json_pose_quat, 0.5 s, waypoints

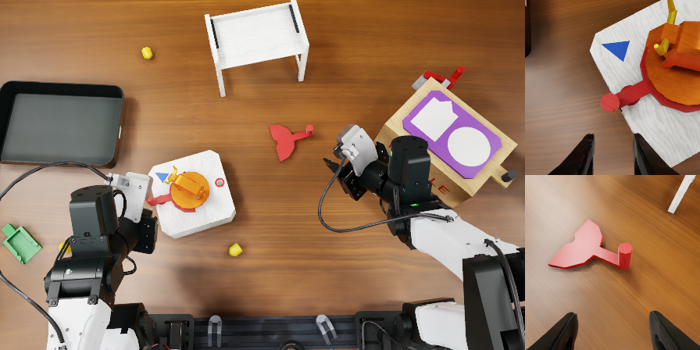R 332 -129 77, 63 53 -56, 69 -72 9, 47. L 214 242 103, 57 -8 -82, -20 -98 -4, 26. Camera 29 22 903, 30 0 -95, -1 -100 0
{"right": {"position": [0.332, -0.129, 0.077], "rotation": [0.137, -0.812, -0.347, -0.448], "gripper": 0.047}, "left": {"position": [0.214, 0.242, 0.103], "rotation": [0.012, 0.948, -0.104, 0.301], "gripper": 0.026}}

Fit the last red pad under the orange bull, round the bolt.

{"right": {"position": [0.356, -0.132, 0.070], "rotation": [0.136, -0.802, -0.360, -0.456], "gripper": 0.048}}
